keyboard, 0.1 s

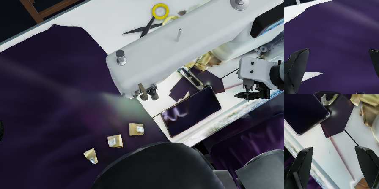R 255 673 197, -48 88 8, 19 1 98, 58. L -368 616 76, -10 61 78, 99 -4 15, 82. Camera 723, 0 97 24, 100 0 0

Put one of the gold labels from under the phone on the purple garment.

R> d8 f1 w8 e4 j1 x4
